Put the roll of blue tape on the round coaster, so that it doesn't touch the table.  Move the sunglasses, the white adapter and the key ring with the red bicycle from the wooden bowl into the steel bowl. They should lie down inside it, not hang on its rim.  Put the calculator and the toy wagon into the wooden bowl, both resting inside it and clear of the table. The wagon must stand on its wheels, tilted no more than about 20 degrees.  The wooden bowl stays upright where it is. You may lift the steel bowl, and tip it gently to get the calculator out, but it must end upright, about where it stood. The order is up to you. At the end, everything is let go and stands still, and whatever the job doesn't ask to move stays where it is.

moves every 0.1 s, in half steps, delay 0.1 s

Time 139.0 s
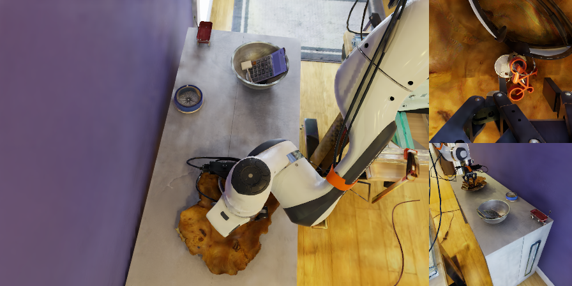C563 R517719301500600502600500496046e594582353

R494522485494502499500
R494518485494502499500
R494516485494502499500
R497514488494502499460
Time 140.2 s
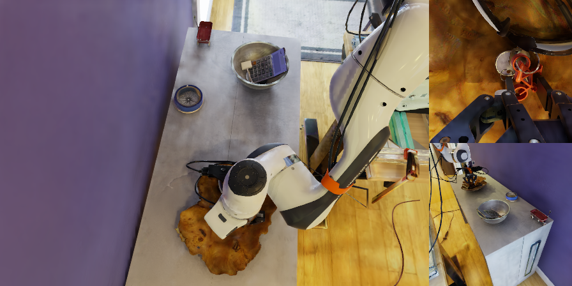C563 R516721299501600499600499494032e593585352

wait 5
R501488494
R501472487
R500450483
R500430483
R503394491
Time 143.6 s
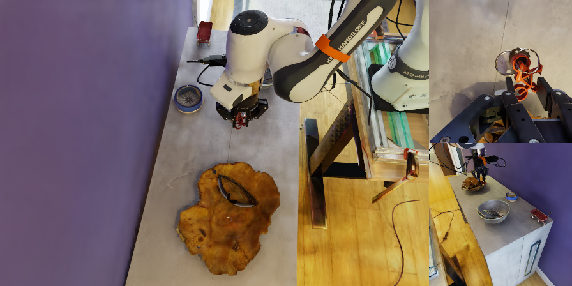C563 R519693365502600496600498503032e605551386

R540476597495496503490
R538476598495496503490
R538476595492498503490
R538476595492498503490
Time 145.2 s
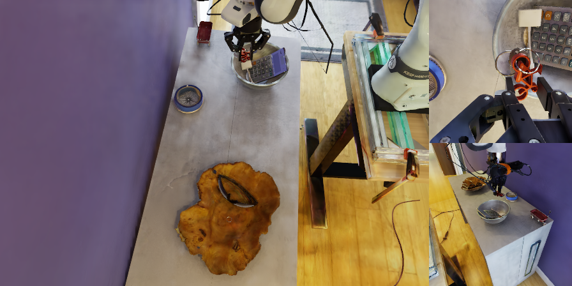C563 R526690423502600493600499510032e609547403

R530506523493498500490
R530512523494500499490
R527510518
R523512509
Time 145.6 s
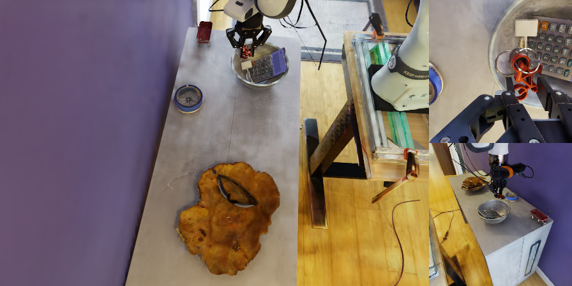C563 R527692426501600491599500511032e608547404

R518512502
R516512499
R514514500
R512516499
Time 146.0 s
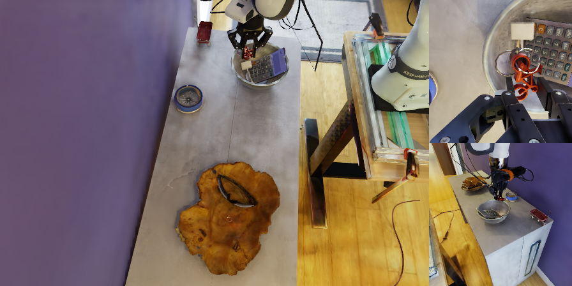C563 R528694427503599490599498511032e606548404

R510514500
R509508499
R509502499
R507496500
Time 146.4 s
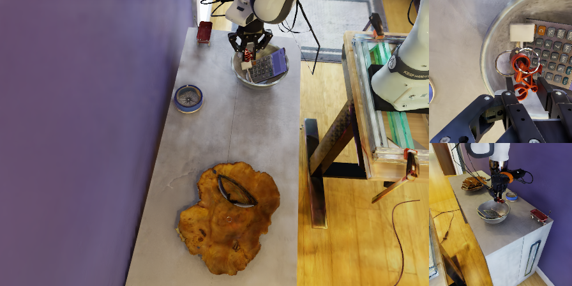C563 R529697427503599490599498511032e604549404

R507494500
R507494500
R506494498
R508494497
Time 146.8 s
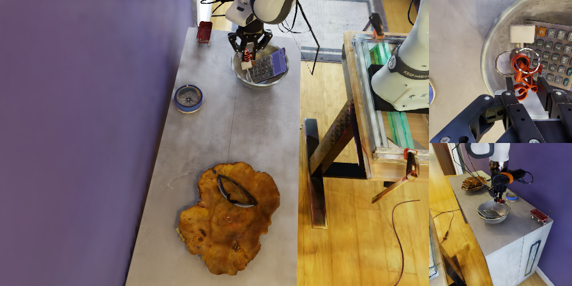C563 R529697428502599490599499511032e604549404

R509494496
R508494494
R508492494
R505492497
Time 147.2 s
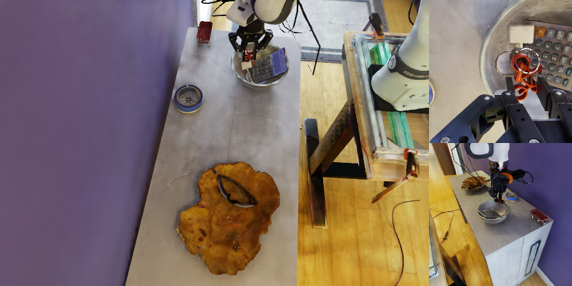C563 R529697428502599490599499510032e605549404

R503494498
hold
hold
hold
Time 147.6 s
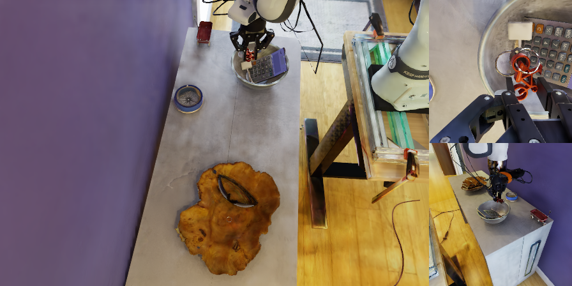C563 R530696427501599489599500510031e606549404

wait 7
R497524499
R498548497
R498566494
R498576494500498500490
R497562495
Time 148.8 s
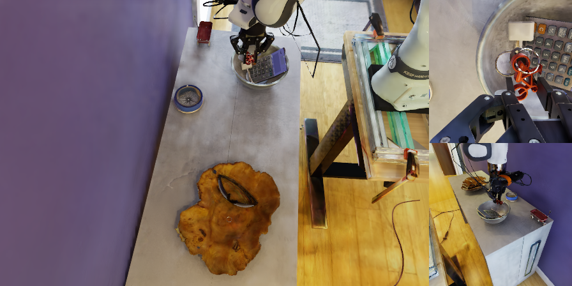C563 R530702426501599489599500511031e602550403

R493554497
R489544498
R483538497
R483534497
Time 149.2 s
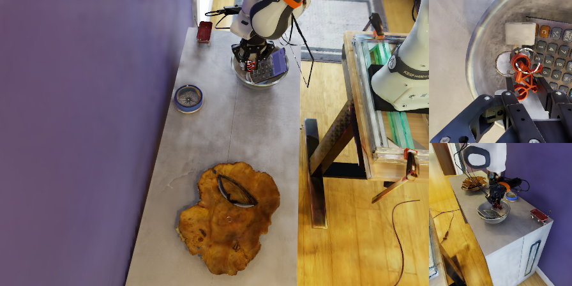C563 R532708426502599489599500512031e598553403

R483532497
R483530497
R484530499
R484528499
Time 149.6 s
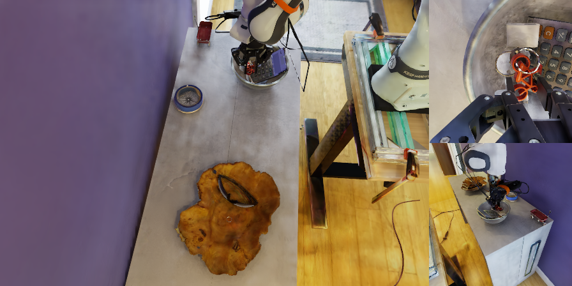C563 R532711425502599489599500512031e595555403

R484528499
R484522499
R486518497
R486514497500500500514
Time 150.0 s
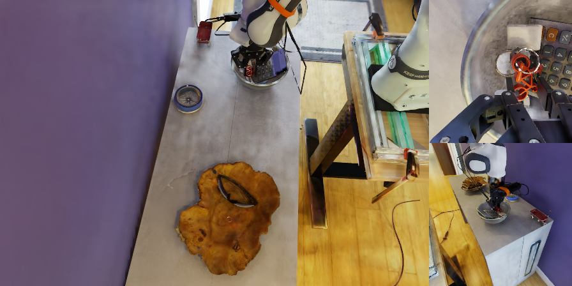C563 R532713425502599490599500512031e593557403

R486510497500502500509
R484510499500502500509
R484510499
R488510496
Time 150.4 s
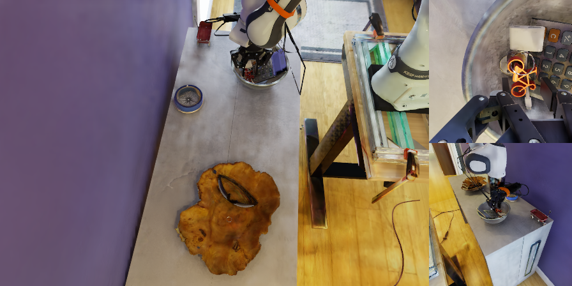C563 R531714425501599490599500512040e593557402

R493508497
R496506498
hold
hold
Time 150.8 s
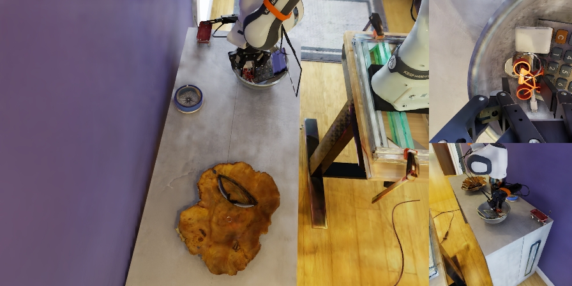C563 R529715425502599490599500511040e591559402

R501496497
R503496498
R503496498
R503496498
R503496498
R503496498
R503496498
R503496498
R503496498
R503496498
R503496498
R503496498
R503496498
R503496498
R503498501
hold
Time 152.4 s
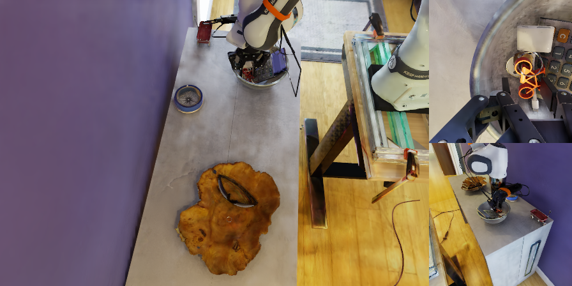C563 R529715425501599489599500511040e591559402

R504500502
hold
hold
hold
hold
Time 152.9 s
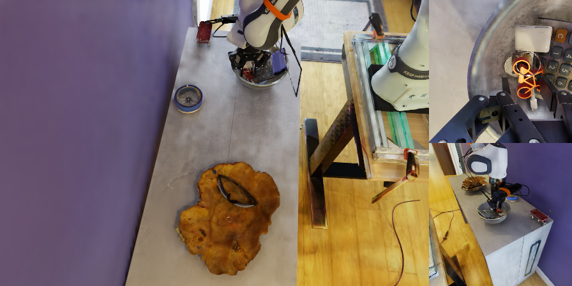C563 R530715425502599489599499511040e592558402

hold
R499474503
R499448506
R500416507
R502392506
R529396507501500502490
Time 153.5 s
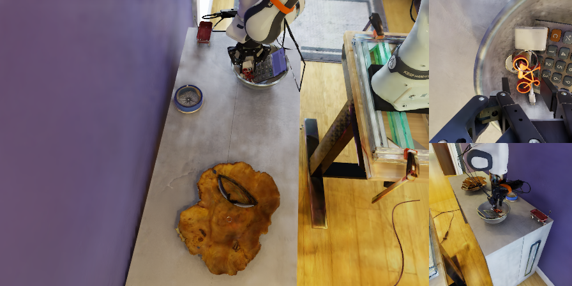C563 R529707426502599490599499511040e598554402

R553408507502502503490
R582438510505504504494
R596460509506506505500
R600474511508506509500
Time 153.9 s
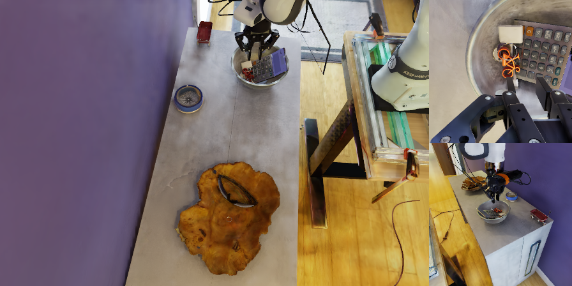C563 R537696428501600491600499509031e611546405

R591480513510506510500
R564484509507504510500
R551484507507504510500
R539484507507504510500
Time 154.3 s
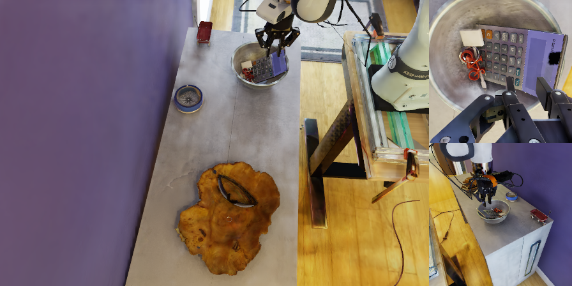C563 R551695430500600494600501506031e622542409

R534484511508504512500
R530486511505502511500
R519486514504502509500
R513486515504502509500
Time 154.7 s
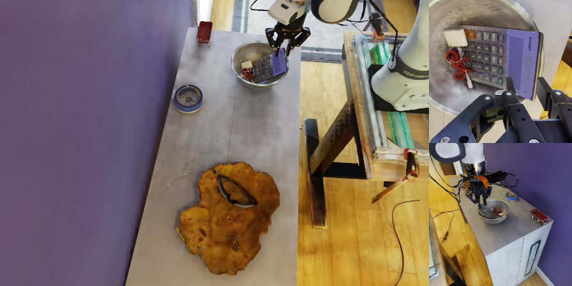C563 R557694429498600496600502504031e629541412

R507486517506502508500
R507488517506502508500
R507488517506502508500
R507488517506502508500
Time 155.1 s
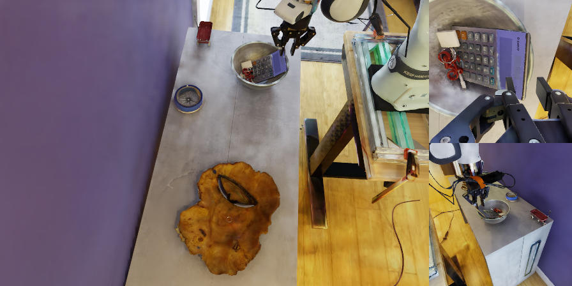C563 R560693430497600497600503503031e632540413

R504488517504502509500
R497490514504500509500
R492490513503500508500
R489492512505500507500
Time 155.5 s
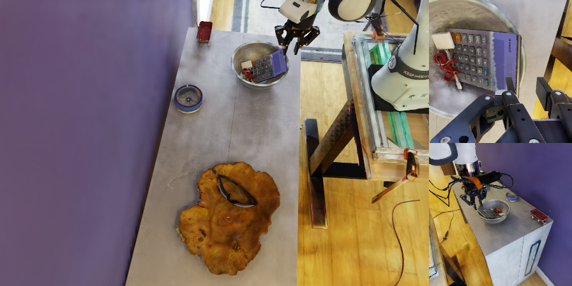C563 R562693430496600498600504502031e635540414

R486492515505500507500
R486492515505500507500
R486492515503500505500
R489494512
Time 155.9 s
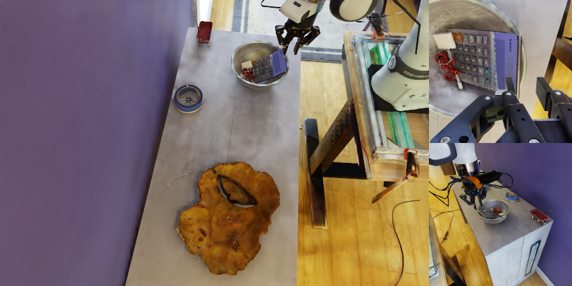C563 R562693431495600498600505502031e636540414

R491496508
R493498505
R495498503
hold
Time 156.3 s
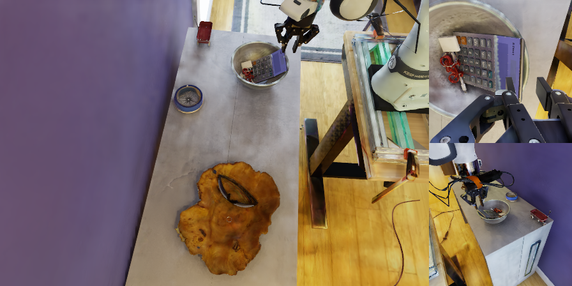C563 R561692432493600499600507502031e636540414

hold
hold
hold
hold
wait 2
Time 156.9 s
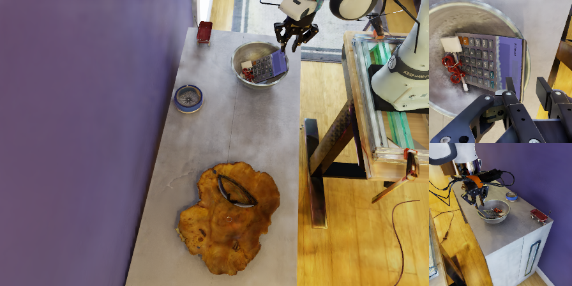C563 R560692432493600499600507502031e636540414

hold
R502518499
R500532500
R499542498
R497548499
R496550505
R495544511504496499500
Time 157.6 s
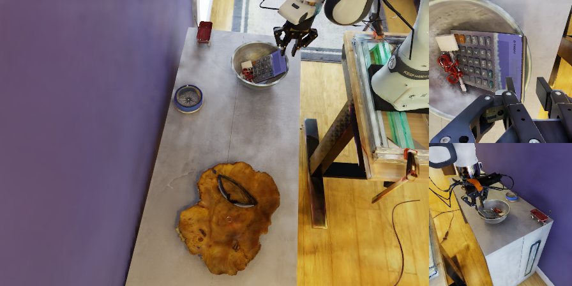C563 R561696430494600497600506500031e630540412

R495536513506494501500
R494532516506494501500
R495528513506496501500
R493528512506496501500
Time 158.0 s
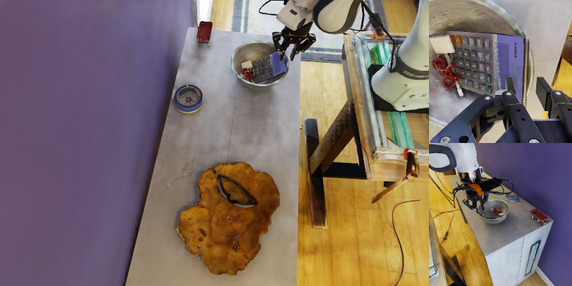C563 R561700430494600497600506500031e623542409

R495522511506496501500
R496522512506494501500
R499520516506496501500
R500516517504496499500
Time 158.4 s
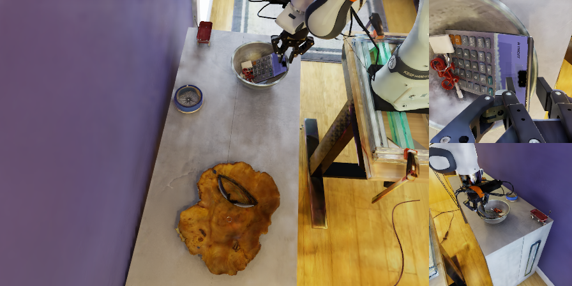C563 R560703430493600497600507501031e618543407

R500512517
R500508517
R500508514
R502506513
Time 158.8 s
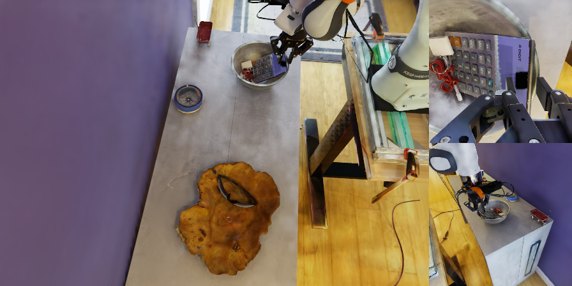C563 R560703430494600498600506501031e617544406

R501506512
R500504507
R501502504
R498500501501500502470
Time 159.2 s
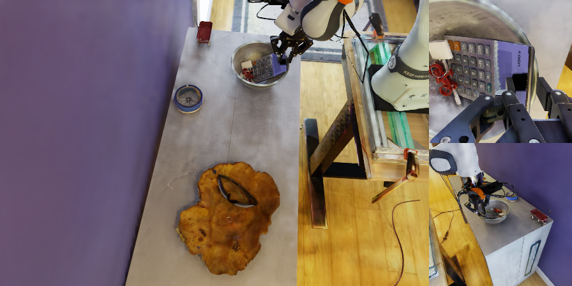C563 R560704432494600499600506503031e615544406

R499500498501500502470
R499500498500500500474
R503500498500500500480
R506502498499500498481
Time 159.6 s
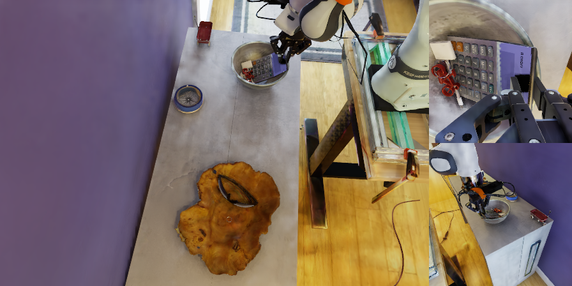C563 R559704432493600500600507503020e616544406

R506502498499500498481
R506502498
R506502498
R506502498
R506502498
R506502498
R506502498
R506502498
R506502498
R506502498
R506502498
R505502497
R505502497
R505502497
R505502497
R505502497
R505502497
R503500498
R498486497
R491472497
R482458495
R473446492
R463434489497506507490
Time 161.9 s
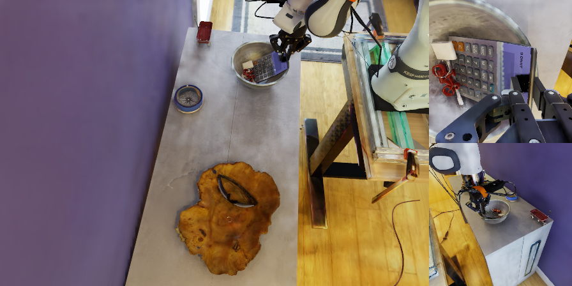C563 R560702433497600500600503506019e618543408

R457426486497506509490
R457406486497506509484
R456390489497506509486
R460366491497506509488
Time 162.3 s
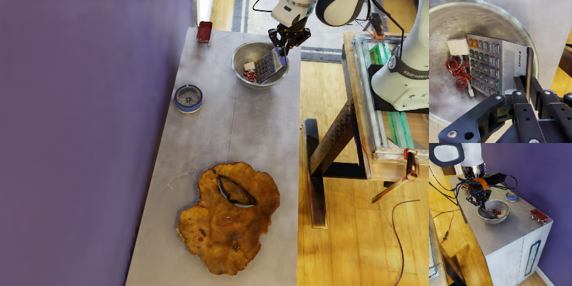C563 R557693433499600501600501505011e631541413

R461350493498506511490
R458350481497508514492
R454358468497512514492
R450390445499526513492
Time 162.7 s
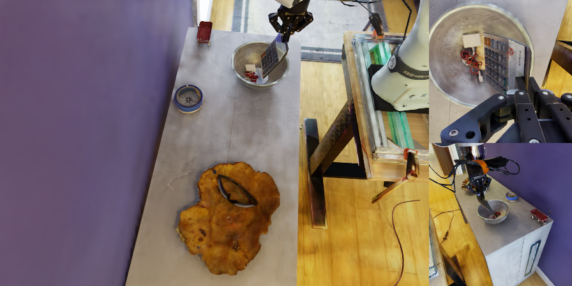C563 R556679432499600500600501504009e645540417

R446420428501540512492
R444450415502546511492
R442468409501550509492
R439476404500550507492
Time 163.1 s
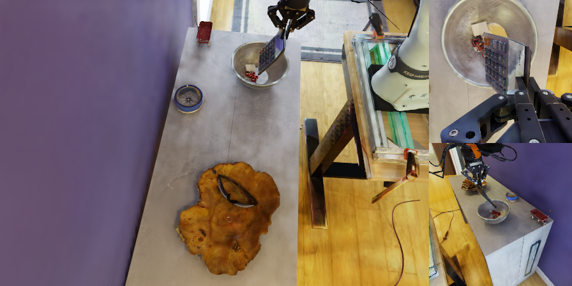C563 R552670423497600501599503487009e653540417

R435480399497552507492
R430482398497552507492
R429484396499552506492
R429486396500552507492
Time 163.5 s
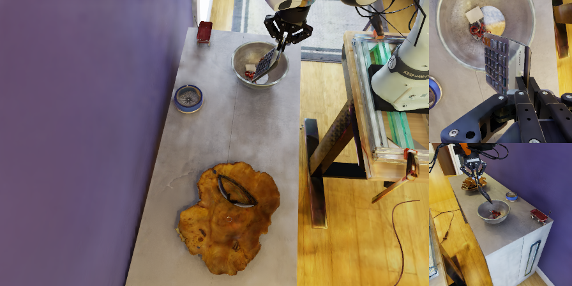C563 R548669410497600503593504463009e649539414

R428486394499552506492
R428486392497552507492
R428486392497550507492
R429486389497550507492
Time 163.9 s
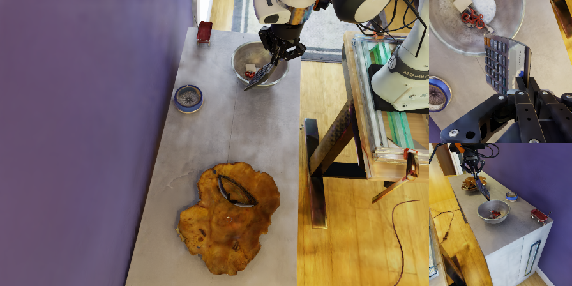C563 R543670398498600504581505442009e642539410

R430486388497552507492
R434486385496552505492
R434486385496552505492
R434486383496552505492
